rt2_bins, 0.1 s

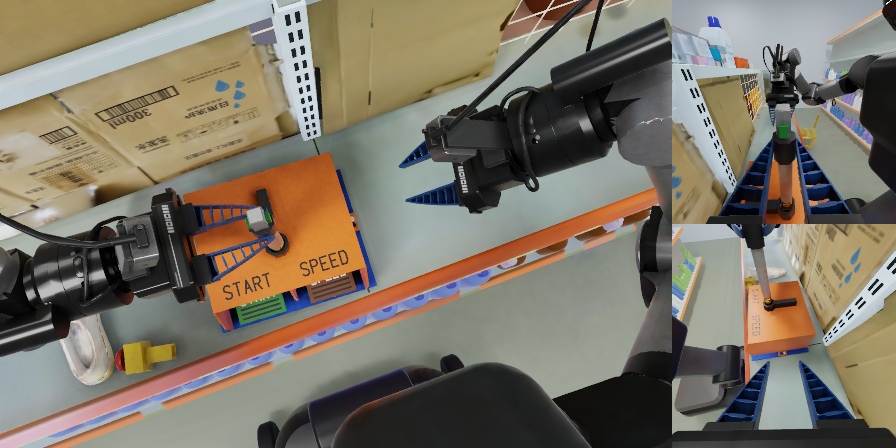R 342 -140 192, 12 70 -71, 98 -17 0, 42. L 334 55 267, -4 -100 -1, -100 4 -1, 28. Camera 205 11 846, 18 -6 -98, -33 -94 0

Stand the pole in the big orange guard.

0 128 128 128 128 128 128 150 128 128 127 128 128 128 255
